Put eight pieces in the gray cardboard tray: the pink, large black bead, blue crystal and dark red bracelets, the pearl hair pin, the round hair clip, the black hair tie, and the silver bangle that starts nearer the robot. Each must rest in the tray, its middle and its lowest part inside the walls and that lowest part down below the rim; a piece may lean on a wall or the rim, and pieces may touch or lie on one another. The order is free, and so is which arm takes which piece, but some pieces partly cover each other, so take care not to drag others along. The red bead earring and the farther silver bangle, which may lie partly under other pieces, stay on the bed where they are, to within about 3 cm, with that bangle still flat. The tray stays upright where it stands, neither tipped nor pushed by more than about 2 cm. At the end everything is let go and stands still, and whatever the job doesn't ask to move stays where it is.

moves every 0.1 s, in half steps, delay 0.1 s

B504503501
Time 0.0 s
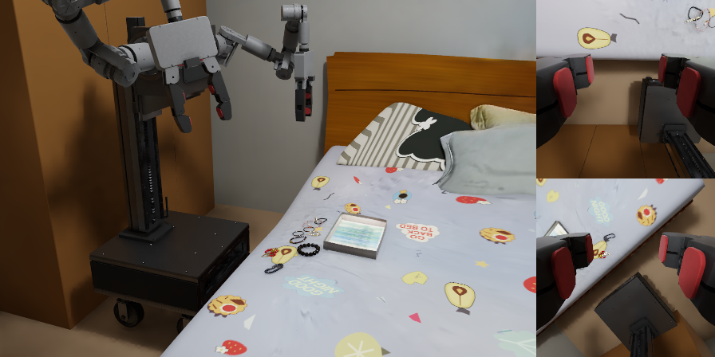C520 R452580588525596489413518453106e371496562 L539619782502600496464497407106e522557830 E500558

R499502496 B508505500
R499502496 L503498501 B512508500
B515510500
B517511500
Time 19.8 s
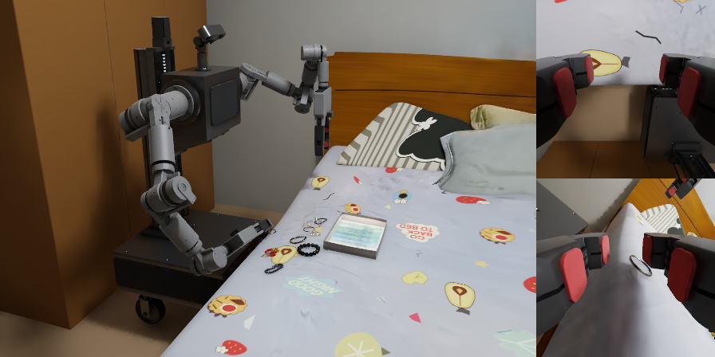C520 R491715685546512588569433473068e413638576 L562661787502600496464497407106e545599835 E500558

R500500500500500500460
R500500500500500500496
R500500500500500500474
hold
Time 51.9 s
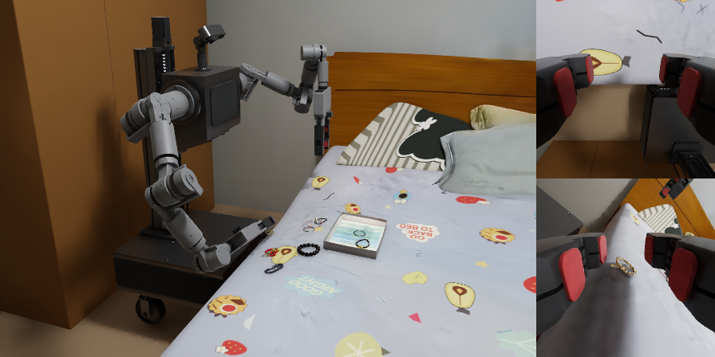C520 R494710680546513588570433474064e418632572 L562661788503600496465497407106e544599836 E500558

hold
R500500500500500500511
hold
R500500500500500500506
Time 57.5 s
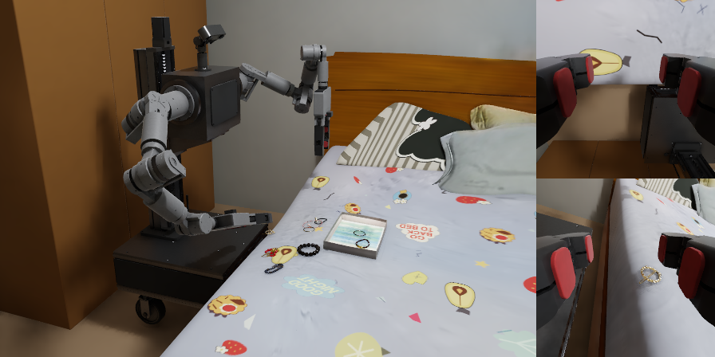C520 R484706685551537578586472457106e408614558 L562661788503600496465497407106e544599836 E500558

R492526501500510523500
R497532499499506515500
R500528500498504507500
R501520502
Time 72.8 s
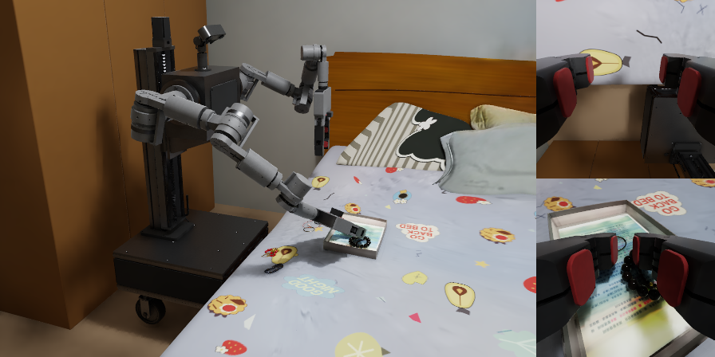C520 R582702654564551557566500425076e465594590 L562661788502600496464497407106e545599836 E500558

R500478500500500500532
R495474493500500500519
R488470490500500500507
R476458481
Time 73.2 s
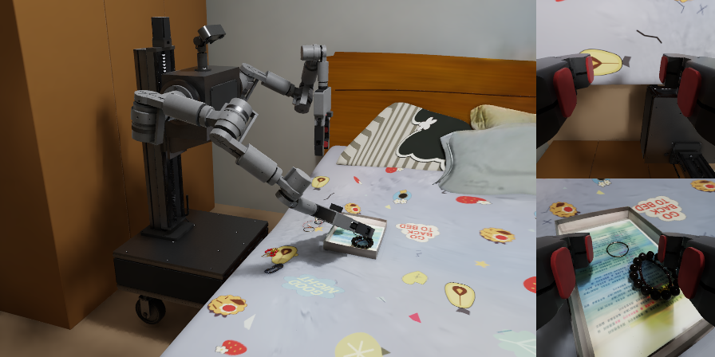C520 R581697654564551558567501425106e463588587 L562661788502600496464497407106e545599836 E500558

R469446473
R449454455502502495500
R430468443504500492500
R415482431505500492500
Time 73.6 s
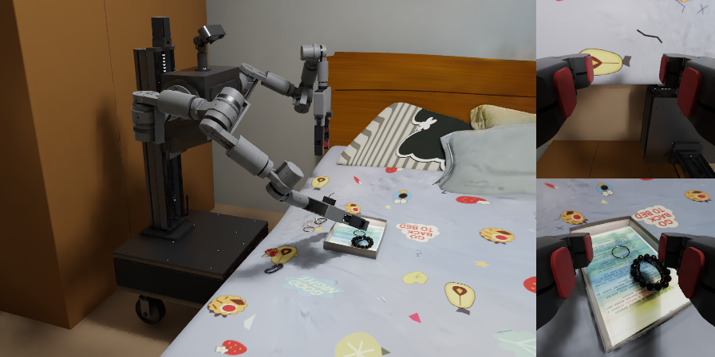C520 R570689646565549558567500426106e455582576 L562661788503600496465497406106e544599836 E500558

R407490426505500492500
R399498422507500489500
R394504420507500489500
R389510419507498489500
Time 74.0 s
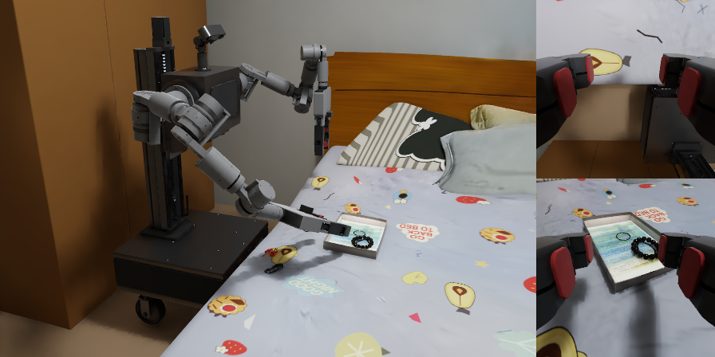C520 R550688630568541561567497426106e438585562 L562661788503600496465497406106e544599836 E500558

R389510417508498488500
R389512419507500489500
R390514421507500489500
R396516425507498491500
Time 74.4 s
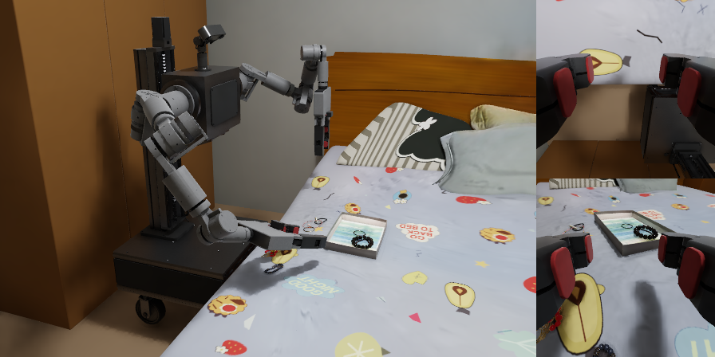C520 R527689614571531564568496427106e423593556 L562661788503600496465497407106e544599836 E500558

R398520427505498492500
R406520437504498494500
R413522443502500495500
R427520452503500497500
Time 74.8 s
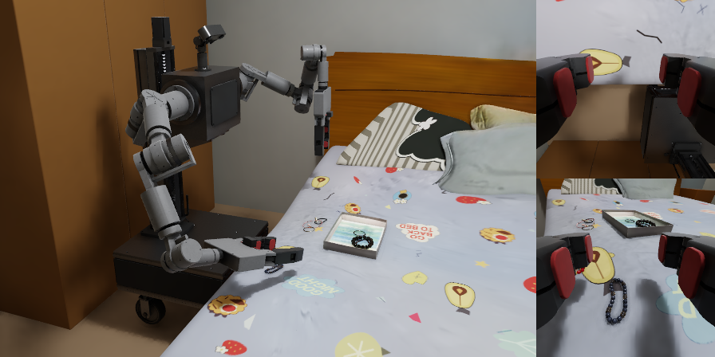C520 R508694600572526565568494427106e415604556 L562661788503600496465497407106e545599836 E500558

R435518458503500497500
R453512471
R467510480
R486504490
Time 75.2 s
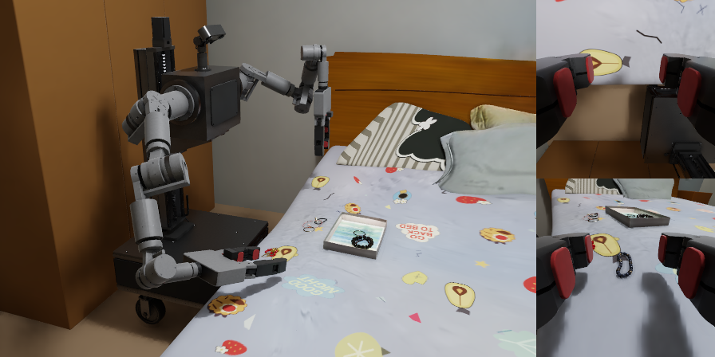C520 R497697592572524565568494427106e412614559 L562661788503600496464497407106e545599836 E500558

R496502500e499518509
Re500512506
hold
hold
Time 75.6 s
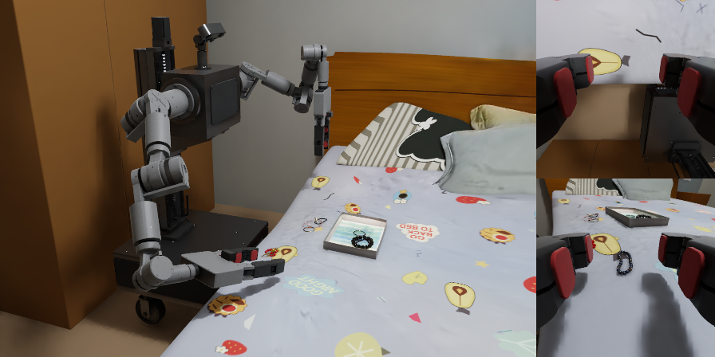C520 R496698592572524565568494427106e411616560 L562661787502600496465497407106e544599836 E500558

hold
hold
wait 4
R503504503502502499460e499506503
R509510507502506499460e494500500
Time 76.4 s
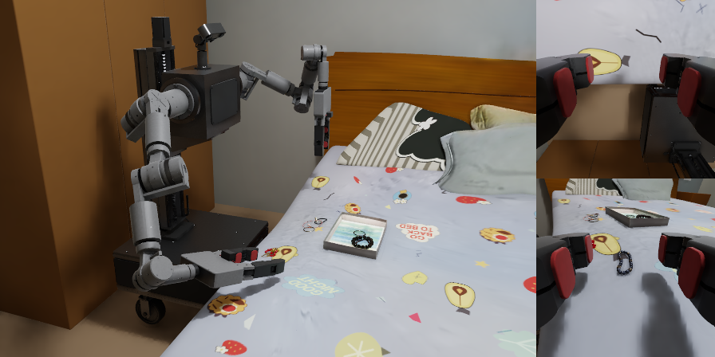C520 R497698592573524564567494426045e411616560 L562661787502600496465497407106e544599836 E500558

R513516512500510500500
R516520513500512500485
R517522511500512500493
R515526512502512499522
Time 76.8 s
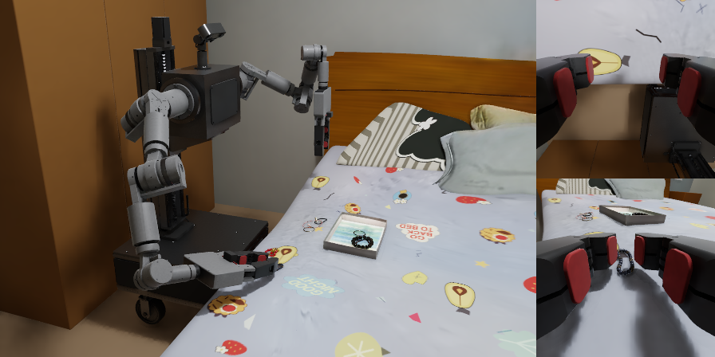C520 R500702595577523559562494421058e409616560 L562661787502600496465497407106e544599836 E500558

R508522505500506500500
R502520499500502500513
R503514501
R501510502500500500505
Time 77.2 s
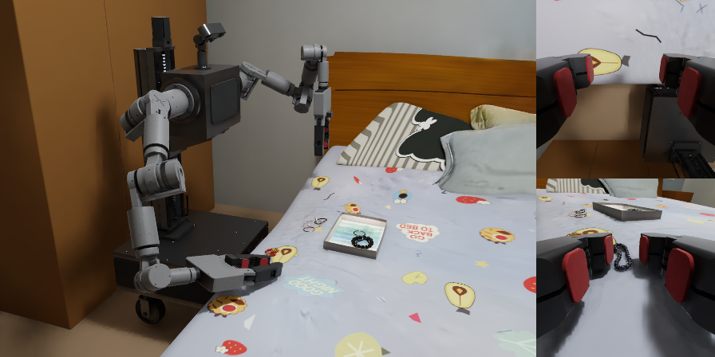C520 R501705595580522556559495419054e408618561 L562661787502600496464497407106e545599836 E500558

R499510503
R499510498
R498508501497500499460
R499506498497500499460
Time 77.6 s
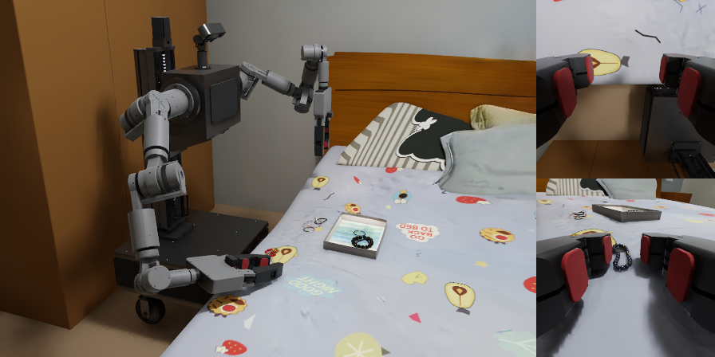C520 R501705597579521557559497419012e408620562 L562661787502600496464497407106e545599836 E500558

R500500500500500500496
R500500500500500500485
R499506498
hold
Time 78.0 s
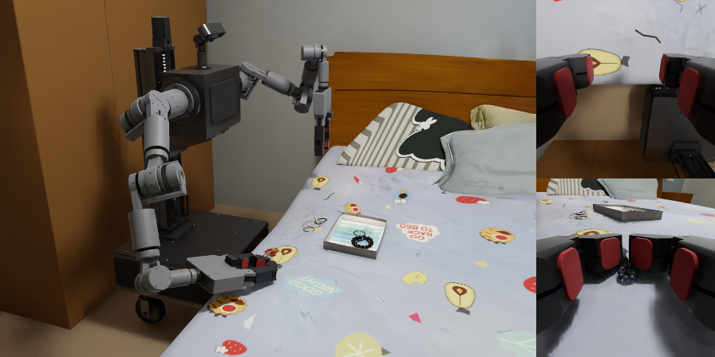C520 R501706595580522556559495419002e409620562 L562661787502600496464497407106e545599836 E500558

hold
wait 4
R499498498
R499494496498500501499
R499480498e492460478
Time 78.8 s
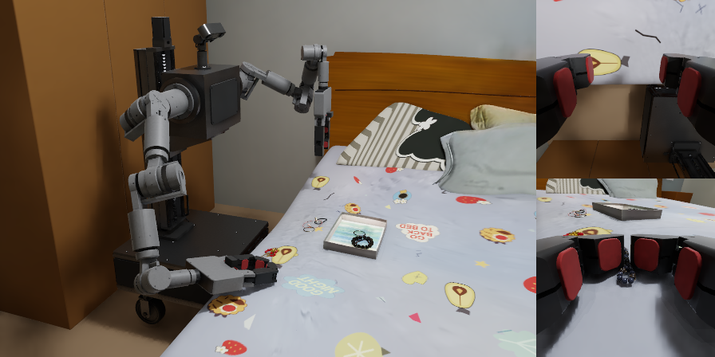C520 R501706595580522556559494419002e408618561 L562661787502600496464497407106e545599836 E500558

R501466497
R501458497
R500456496
R499474496
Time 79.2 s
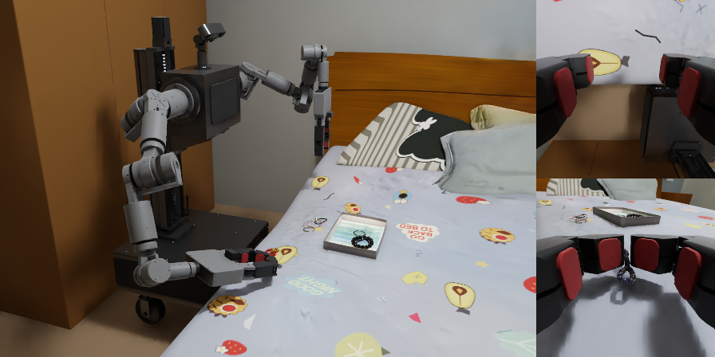C520 R501698595580522556559494419002e406611557 L562661787502600496464497407106e545599836 E500558

R499492498
hold
hold
hold
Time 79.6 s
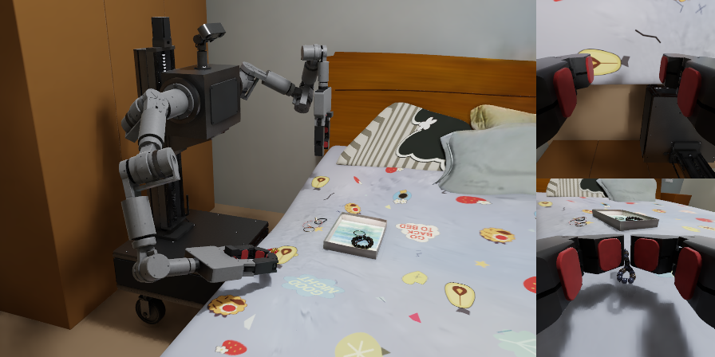C520 R501697595580523556558494419002e405606555 L562661787502600496464497407106e545599836 E500558

R508492505499498503499
R515484511498498505499
R527468520496498506499
R535460525495498508499
R549456533495498508499
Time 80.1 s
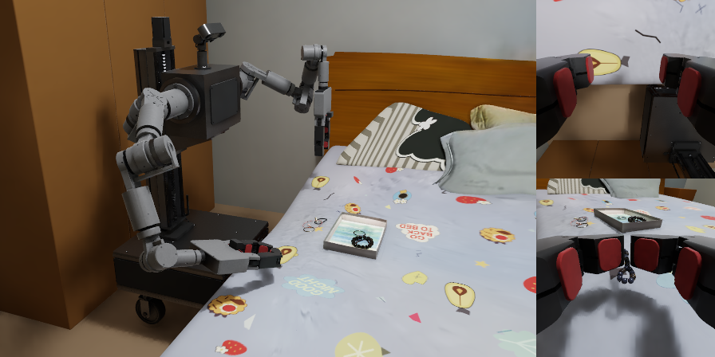C520 R506692600577528557560495420002e405597553 L562661787502600496464497407106e545599836 E500558

R557456543495498508499
R570464555495498508499
R580472560495498508499
R588480569495498508499
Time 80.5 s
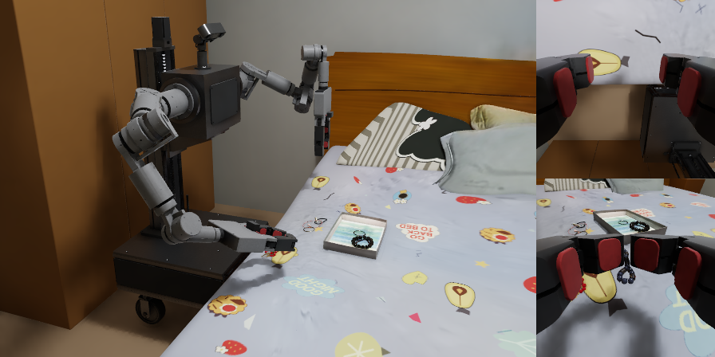C520 R520685610575535557561497421002e408584552 L562661787502600496464497407106e545599836 E500558

R593484576495498508499
R596490579496498506499
R601492582496496506499
R603496585497496508499
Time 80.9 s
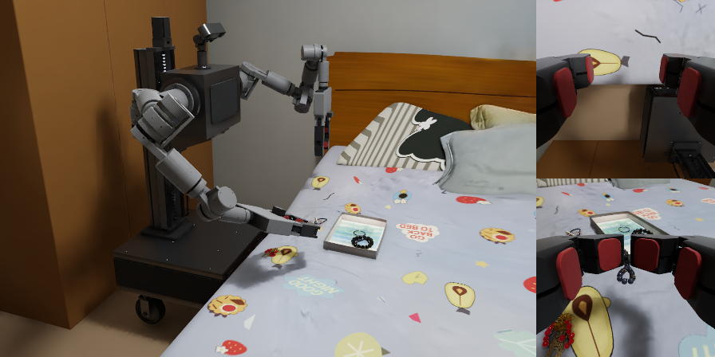C520 R539683627571541557563498423002e423580556 L562661787502600496464497407106e545599836 E500558

R603496587497498508499
R601500586496498506499
R599502587496498506499
R596508584496498506499
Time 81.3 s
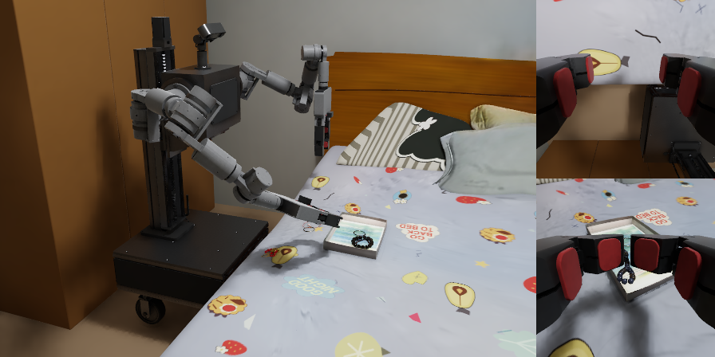C520 R560683645568546557564499424002e443578567 L562661787502600496464497407106e545599836 E500558

R593510582496498506499
R587518578498498505499
R581524574498496505499
R563542560498496505499
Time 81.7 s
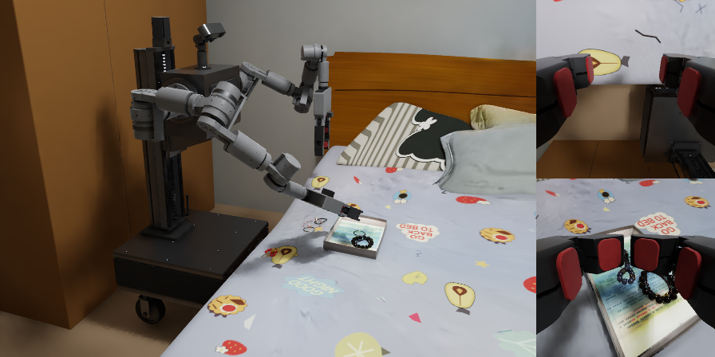C520 R579686659566550556565500424002e460581583 L562661787502600496464497407106e545599836 E500558

R548554553
R527564533
R513566518
R507552512
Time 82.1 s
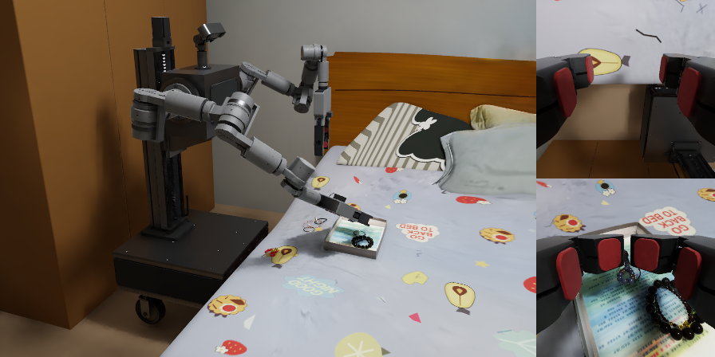C520 R587698668564551557566500425002e468590596 L562661788502600496465497407106e544599836 E500558

R505536509
R502518506
R499506503
hold
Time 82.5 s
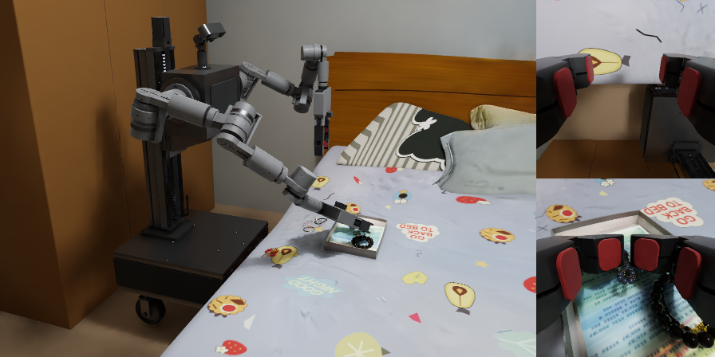C520 R588702668564551557566500425002e469596599 L562661788502600496465497406106e544599836 E500558

hold
hold
R500498500500500500540
R500496500500500500540
R500494500500500500540
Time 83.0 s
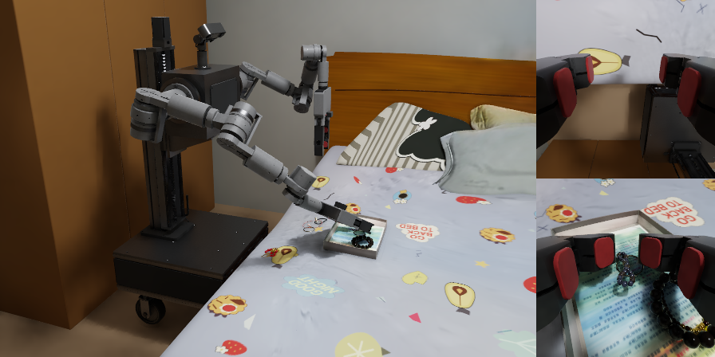C520 R588702668564551557566500425047e469596599 L562661788502600496465497406106e544599836 E500558

R500492500500500500540
R500486500500500500540
R500480500500500500533
R496466501500500500522
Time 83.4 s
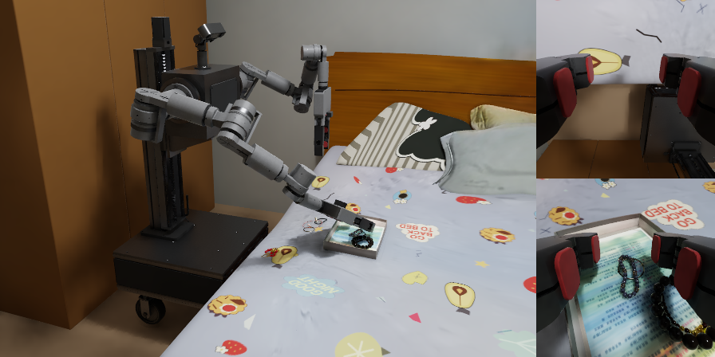C520 R588699669564551557567500425098e469592598 L562661788502600496465497406106e544599836 E500558

R491454505500500500510
R472440517500500496500
R455432527504500492500
R427452544510502486500
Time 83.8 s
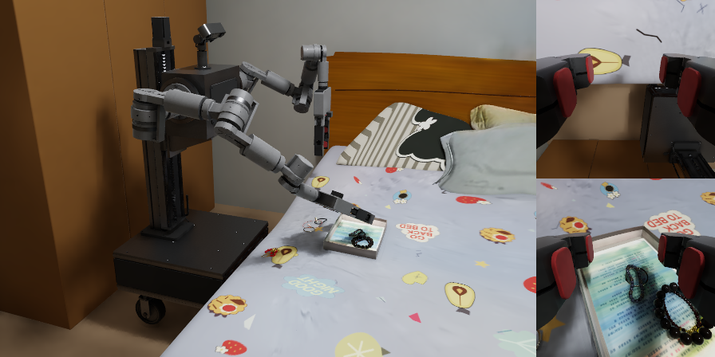C520 R581689673565549559567500426106e463590589 L562661788502600496465497406106e544599836 E500558

R407478554511502479500
R393510557512500481500
R400524552512502481500
R412548545510502486500e388654497
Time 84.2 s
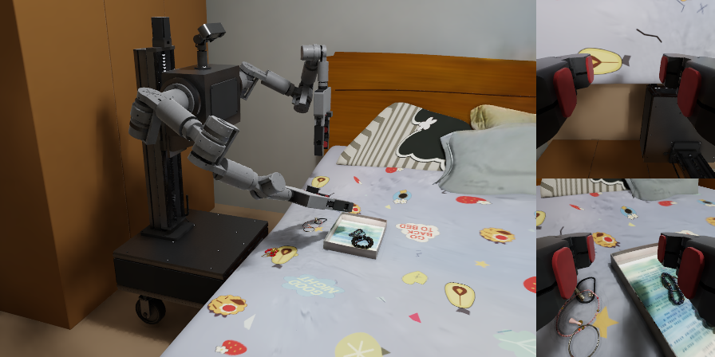C520 R561687686571533562567495426106e446610576 L562661788502600496465497406106e544599836 E500558

R425564538505502492500
R447552530504500492500
R460542523
R481520513
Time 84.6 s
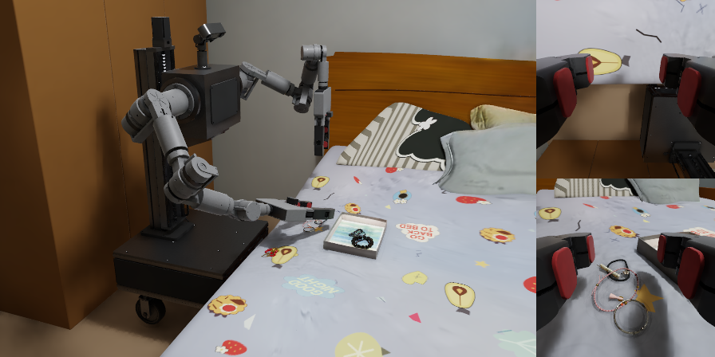C520 R549698692573527562566494425106e431630577 L562661788502600496465497407106e544599836 E500558

R495504504
hold
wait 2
R503502497500498500460
R507508491501496497460
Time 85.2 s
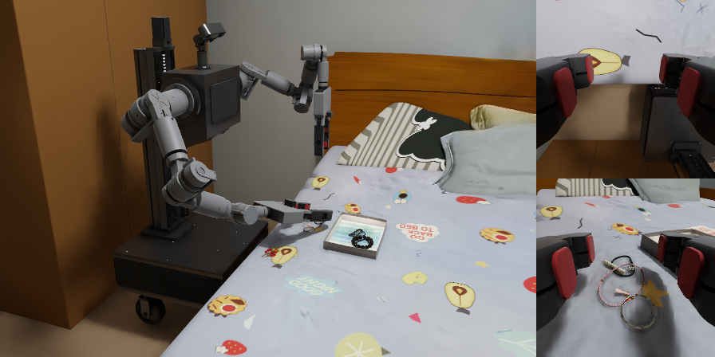C520 R549699692573527563566494425051e431631578 L562661788502600496465497407106e544599836 E500558

R513512482501494497474
R514516480499492498462
R516516479499492498500
R515520482501492497514
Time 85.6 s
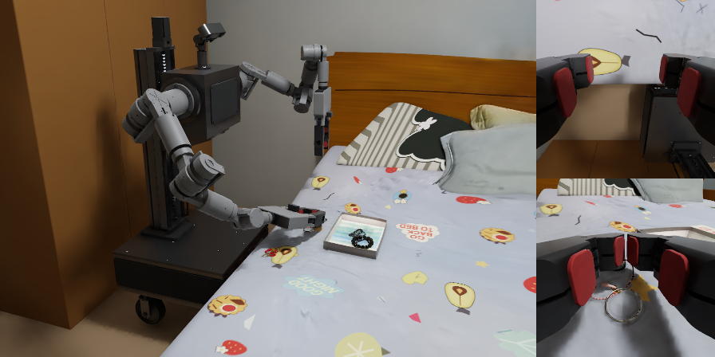C520 R552703688570526566570494428032e436628579 L562661788502600496465497407106e544599836 E500558

R507520491
R500516500
R500512500500500500516
R501512502
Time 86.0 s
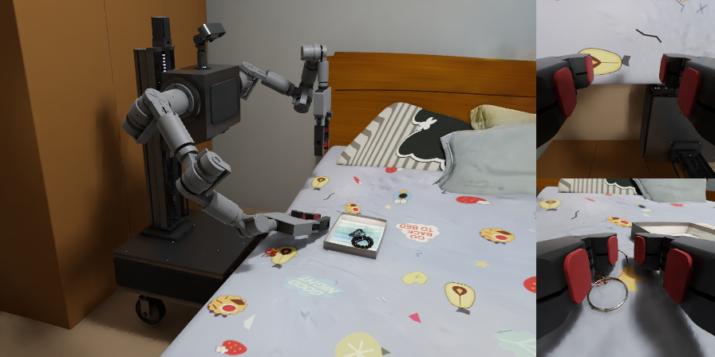C520 R553706686569525568571493430030e439627582 L562661788502600496465497407106e544599836 E500558

R500510500
R500508500500500500514
R500504500500500500470
R500502500500500500476
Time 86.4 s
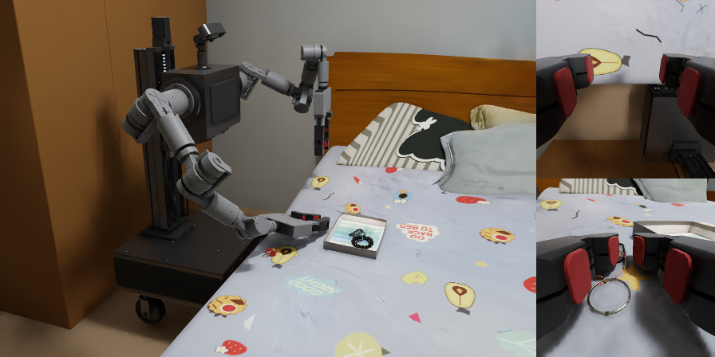C520 R553707687569524568571494430008e440628583 L562661788502600496465497407106e544599836 E500558

hold
hold
hold
hold
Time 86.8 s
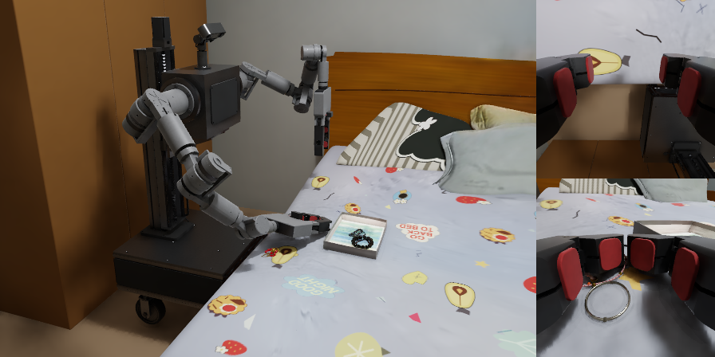C520 R553707687569524568571494430002e440628583 L562661788502600496465497407106e544599836 E500558

R501494502
R502488506
R503486509
R505482513
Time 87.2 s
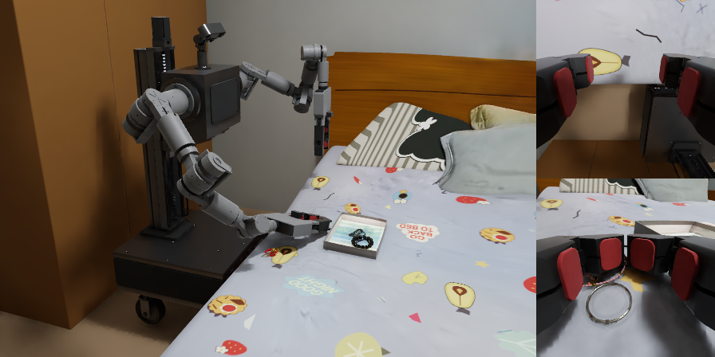C520 R553706688569525568571493430002e440628582 L562661788502600496465497407106e544599836 E500558

R504476516
R504470516
R504464511
R503458507
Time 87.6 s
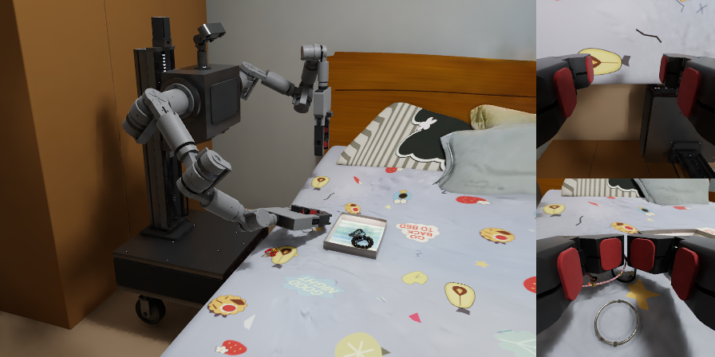C520 R553700691569525568571493430002e440626581 L562661788502600496465497407106e544599836 E500558

R503476501
R502494499
hold
hold
